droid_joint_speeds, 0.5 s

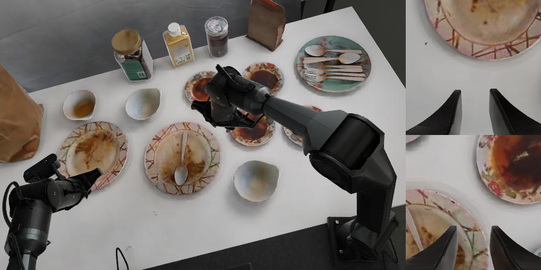R joints 49 114 -91 -1 66 69, 349 -62 117, 11 6 -99, -58 -80 -12, 29. L joints 1 67 -46 5 51 -22, 260 324 149, 34 8 -94, 36 -93 5, 22. Camera -19 -13 838, 44 1 -90, -23 -97 -12

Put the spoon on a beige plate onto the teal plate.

[0.39, 0.40, -0.55, -0.08, 0.03, -0.10, 0.70, 0.41, -0.10, 0.01, 0.01, -0.03, -0.02, 0.77]
